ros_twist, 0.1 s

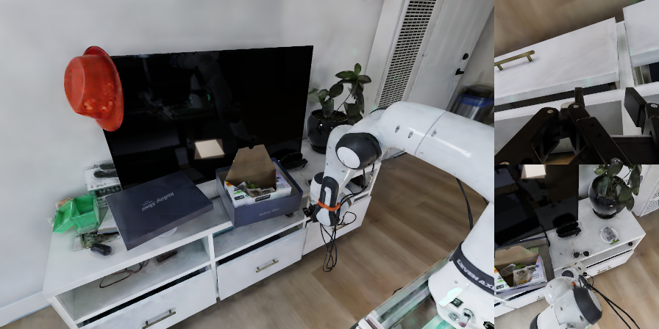R 586 -130 347, 21 -26 -94, 37 91 -18, 45. Camera -40 615 1229, 74 -40 -53, -47 -88 1

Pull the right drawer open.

twist: {linear: {x: 0.005, y: -0.003, z: -0.028}, angular: {x: 0.00, y: 0.00, z: 0.00}}
gripper: {position: 0.045}
